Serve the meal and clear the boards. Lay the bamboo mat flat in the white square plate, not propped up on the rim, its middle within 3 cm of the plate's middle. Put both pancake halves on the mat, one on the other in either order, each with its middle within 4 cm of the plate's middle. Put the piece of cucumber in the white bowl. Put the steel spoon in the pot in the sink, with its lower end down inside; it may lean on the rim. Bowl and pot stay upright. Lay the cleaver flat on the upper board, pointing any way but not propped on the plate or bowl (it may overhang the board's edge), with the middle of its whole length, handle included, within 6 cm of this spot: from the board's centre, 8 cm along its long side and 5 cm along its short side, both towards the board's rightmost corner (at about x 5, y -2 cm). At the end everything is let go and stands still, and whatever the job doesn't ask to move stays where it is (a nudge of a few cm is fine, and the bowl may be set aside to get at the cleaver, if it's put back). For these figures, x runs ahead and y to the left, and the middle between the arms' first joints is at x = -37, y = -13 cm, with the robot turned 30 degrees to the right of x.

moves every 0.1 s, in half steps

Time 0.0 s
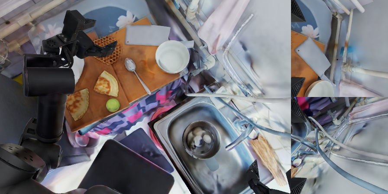C578 R604696241521559578597500474103e533685141 L470696352555559558571502430103e423690244

L487500511500496500500e502500506
L450498539497486499500e507496521
L401494574496474495500e513492542
L356488597494462489500e518486562
L324488602490454484500e523480575
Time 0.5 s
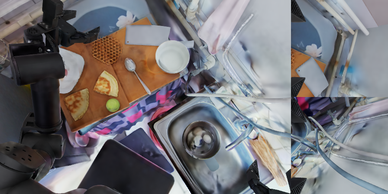C578 R604696241521559578597500474103e533685141 L448697365546560565584496445103e425688252

L312492591487450475500e526472584
L320502573485450465500e526466584
L342514551484454455500e525462582
L377524531485460448500e523460577
L418530519487466447500e522460567
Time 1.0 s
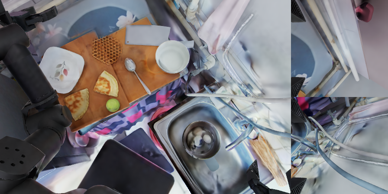C578 R604696241521559578597500474103e533685141 L410702378539557573590460483103e431681270

L455530512489476453500e520464555
L483522511492484460500e515470541
L496510508497490474500e508480527
L499500504500496489500e504492511
hold
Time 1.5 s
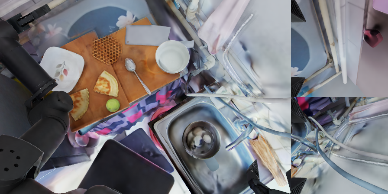C578 R604696241521559578597500474103e533685141 L406706379544551574580440494103e434675278

hold
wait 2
Le523486515
Le543470531
L510496505e551458541
L508494504e549452542
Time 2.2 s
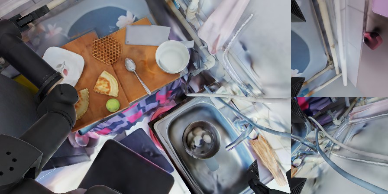C578 R604696241521559578597500474103e533685141 L404707379542552575581441496103e440670283

L512494504e548444544
L518496504501504496500e549436548
L521500499499504496500e547428549
L523500498499506496500e543422548
L523504498499506496500e534416547
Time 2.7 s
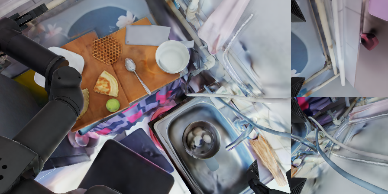C578 R604696241521559578597500474103e533685141 L403705380541551576580441496103e447659291

L523504498499504496500e527412546
L523504498e520408544
L523504498499506498500e511406543
L518502498e500404540
L518502498e492404537
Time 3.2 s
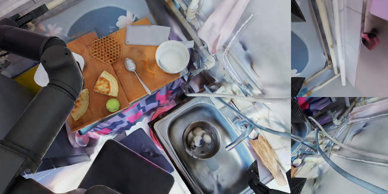C578 R604696241521559578597500474103e533685141 L403706379542551575580441496103e449642299

L522502501e484404533
L522502503e476404528
L522500503e466406525
L522498503e461408521
L522498503e453410517
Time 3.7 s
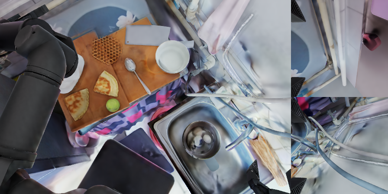C578 R604696241521559578597500474103e533685141 L403706379542552575580440496103e444626304

L520498503e445414511
L518496504e451430507
L519496506
L516500503
L511504500
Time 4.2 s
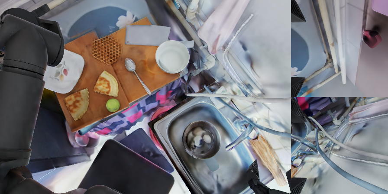C578 R604696241521559578597500474103e533685141 L405706379543550575579439495103e438617305

L506502500
L504500501
hold
hold
hold
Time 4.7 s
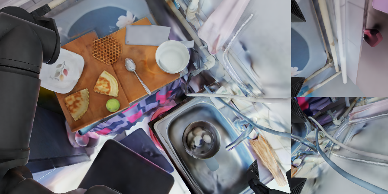C578 R604696241521559578597500474103e533685141 L406706380544550575579440494103e437615306

hold
hold
L516500486492494496472
L532498471486488490472
L554492461481486488460
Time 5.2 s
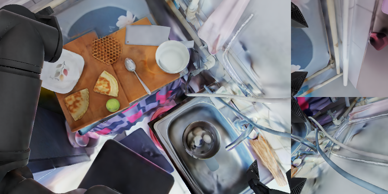C578 R604696241521559578597500474103e533685141 L409707375541554573577436504081e440611305

L561490457480484486460
L554490468485488488461
L554494468485486488463e516440486
L556500461481484488476e509432484
L558494466484486486487
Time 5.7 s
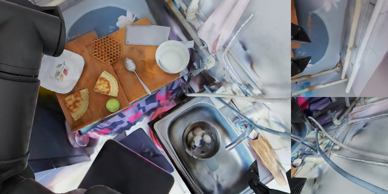C578 R604696241521559578597500474103e533685141 L420707365537562569569432524028e446599302

L558496466484486486500
L559502457481484488500
L555502463483486487500e488444483
L555502463484486486500e472444482
L556500461484482485500
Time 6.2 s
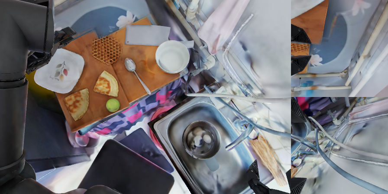C578 R604696241521559578597500474103e533685141 L434709354534570563556431546025e446587298

L553502464484486486500
L550518467488490490500e481480494
L547534466487488492500e473496501
L545538467488488490500
L537544474490492491500
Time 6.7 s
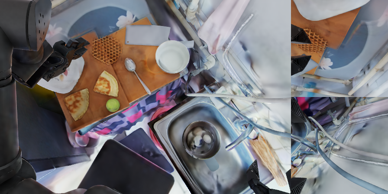C578 R604696241521559578597500474103e533685141 L445715345534574558545433559025e443584298

L527556473492494495500
L521556475493496498500
L518546481495496498500e484532514
L512530487e478520510
L509524490497498497500
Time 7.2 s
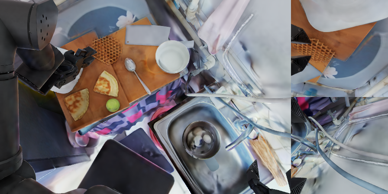C578 R604696241521559578597500474103e533685141 L450725341534575556541434563025e441591301

L509522490
L507522491497498499500
L506518494
L505516496497498499500
L502514495
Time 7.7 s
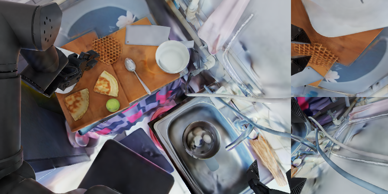C578 R604696241521559578597500474103e533685141 L452730339535576555540435565025e441595302

L502514495
L504514494499498498500
L503510497
L499506498e513506500
Le513502500
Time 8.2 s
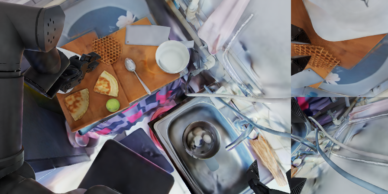C578 R604696241521559578597500474103e533685141 L453732338535576555538435566025e442597302

hold
hold
hold
L501504504
L505508507
L506510506
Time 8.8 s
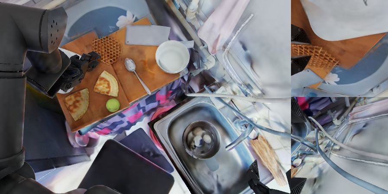C578 R604696241521559578597500474103e533685141 L453733339534576555539435565025e443598303

L508510504
L508512504498500501500
L506510504
L506508504
L505508502e515508499
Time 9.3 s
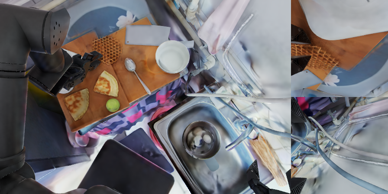C578 R604696241521559578597500474103e533685141 L454735341534576555539436566025e444599303

L505508502e515508499
L503506501
L501504502
L501504502
L503504503
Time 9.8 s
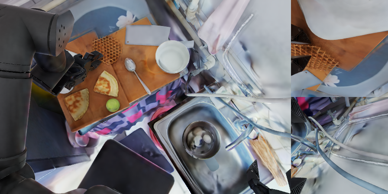C578 R604696241521559578597500474103e533685141 L454736341534576555539436566025e445601303

L504506501
L504506501
L503506501
L503504501
L503504501
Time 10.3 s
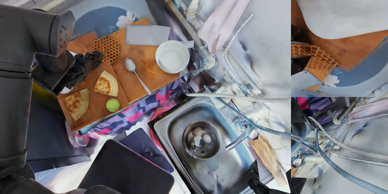C578 R604696241521559578597500474103e533685141 L455737342534576555539435566024e445602303

L500500500
L500500500
hold
hold
hold
L500498500
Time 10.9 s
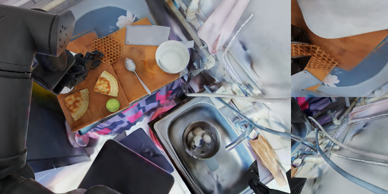C578 R604696241521559578597500474103e533685141 L455737342534576555539436566024e445602303

L500498500500500500476
L500498500502500499476
L499498498500500500483
hold
hold
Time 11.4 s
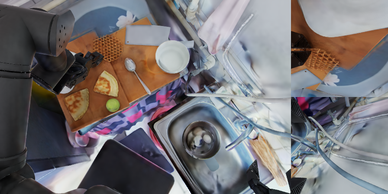C578 R604696241521559578597500474103e533685141 L455736343534576555539435566005e445601303

hold
L499488498
L499476498
L500450500
L503430503
